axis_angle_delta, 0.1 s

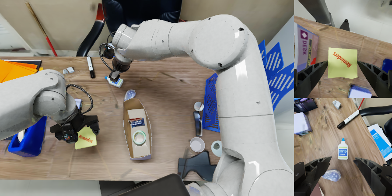R 549 -50 95, 23 25 -94, 72 -69 -1, 67. L 306 143 134, -22 2 -97, 8 100 0, 75. Camera 90 -23 770, 40 -15 -90, -34 -94 0

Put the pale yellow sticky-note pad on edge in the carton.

right position: 0.0 0.0 0.0; rotation: 0.44 0.80 -0.40 0.1; gripper: 6.7
left position: -0.5 -3.5 3.1; rotation: -0.02 -0.03 1.00 14.6; gripper: 3.5
